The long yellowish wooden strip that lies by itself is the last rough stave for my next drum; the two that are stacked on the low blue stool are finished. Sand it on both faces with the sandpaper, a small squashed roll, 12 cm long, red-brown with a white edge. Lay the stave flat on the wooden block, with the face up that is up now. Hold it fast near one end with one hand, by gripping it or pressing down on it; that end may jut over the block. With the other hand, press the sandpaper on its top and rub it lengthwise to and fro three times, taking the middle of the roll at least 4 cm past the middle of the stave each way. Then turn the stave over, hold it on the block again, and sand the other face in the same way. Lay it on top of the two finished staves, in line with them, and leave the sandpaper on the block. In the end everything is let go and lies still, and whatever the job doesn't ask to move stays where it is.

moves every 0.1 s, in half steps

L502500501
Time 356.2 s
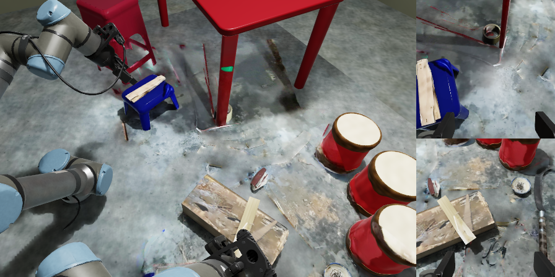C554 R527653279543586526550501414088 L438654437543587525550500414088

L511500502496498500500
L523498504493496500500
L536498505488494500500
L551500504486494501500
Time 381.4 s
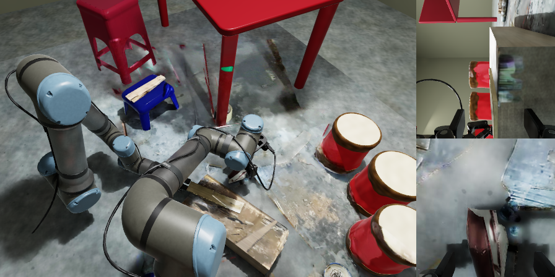C554 R542747391500600499557500418088 L489734366591500458500600500068

R501494498
R501496498
R501496498
R501496498
R501496498
R501496498
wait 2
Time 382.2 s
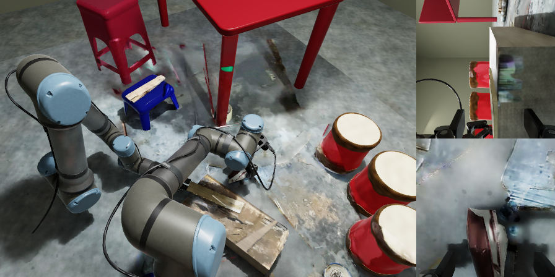C554 R542746391500600499557500418088 L489734366591500458500600500068

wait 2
R494508499500498500500
R488514497500496500500
R487512499
R490512501
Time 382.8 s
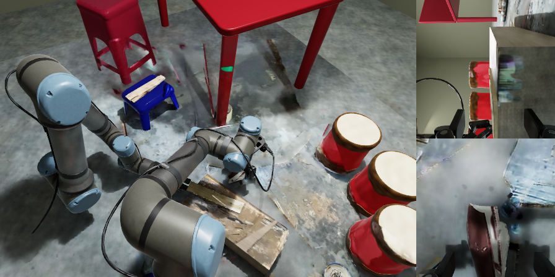C554 R540748390500600499558500419088 L489734366591500458500600500068

R493514500503496499500
R493516500
R494516499
R496514502
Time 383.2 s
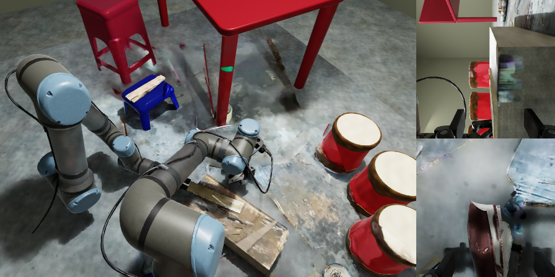C554 R539750390500600500559500419088 L489734366591500458500600500068

R497516501
R497516501
R497516501
R499516502
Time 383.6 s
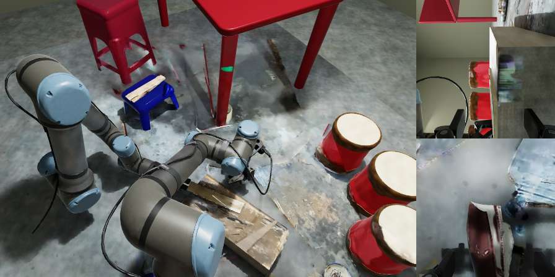C554 R539752390500600501559500420088 L489734366591500458500600500068

R499516502
R497514501
R498514499
R498514499
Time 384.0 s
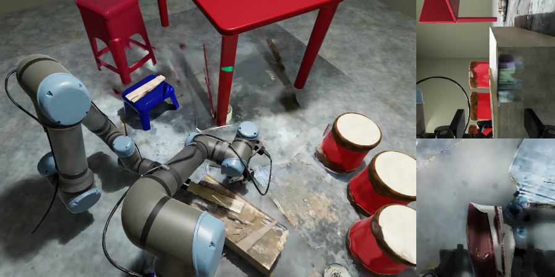C554 R539754390500600501559500420088 L489734366591500458500600500068

R499512502
R499510502
R499510502
R499510502
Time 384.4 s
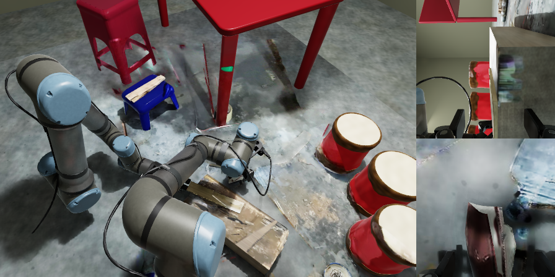C554 R539755390500600501559500420088 L489734366591500458500600500068

R500510500
R498510499
R498512499
R498512499
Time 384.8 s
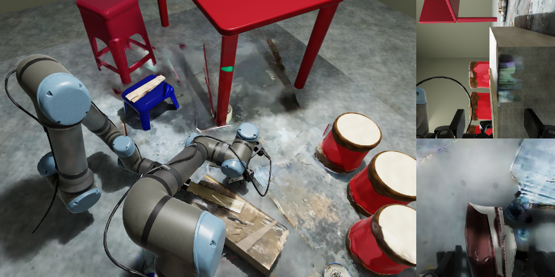C554 R539756390500600501559500420088 L489734366591500458500600500068

R499512502
R499510502
R499510502
R499508502
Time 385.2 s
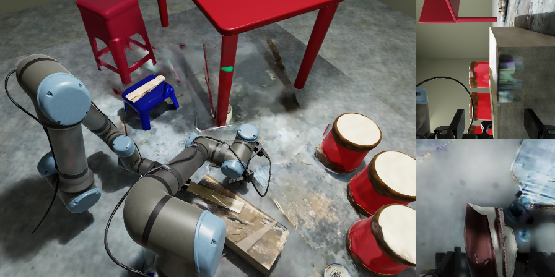C554 R539757390500600501559500420088 L489734366591500458500600500068

R499506502
R500506500
R498506499
R498506499
R497504501
R499504502
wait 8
